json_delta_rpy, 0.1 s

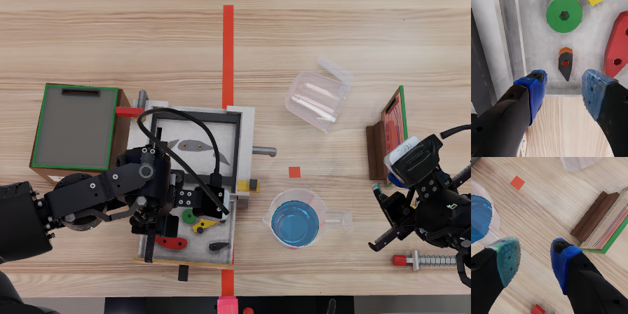R 222 -216 189, 53 34 -78, 59 -80 5, 21. L 203 93 98, 0 1 -100, -100 9 0, 26. Camera 44 -13 896, 29 0 -96, -1 -100 0

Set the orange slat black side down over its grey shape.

{"left": {"position": {"x": 0.3, "y": -0.4, "z": -1.7}}}
